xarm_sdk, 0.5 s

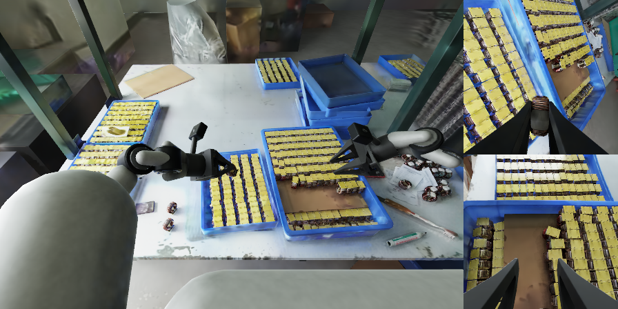R 472 -206 188, 10 75 -66, 99 -2 13, 35. L 482 82 175, 39 -76 -51, -36 -64 68, 15. Base. Camera 64 64 643, 71 1 -71, 0 -100 -1
right.set_servo_cartesian([472.1, -206.2, 187.7, 169.1, -47.8, 97.2])
right.set_gripper_position(330)
left.set_servo_cartesian([481.6, 82.4, 174.7, 127.2, -31.9, 5.3])
left.set_gripper_position(146)
base.move(0.0, 0.0, 0.0)

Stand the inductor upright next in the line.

right.set_servo_cartesian([479.8, -231.7, 177.6, 173.0, -35.6, 92.2])
right.set_gripper_position(329)
left.set_servo_cartesian([491.1, 142.0, 160.8, 142.9, -34.4, -4.6])
left.set_gripper_position(89)
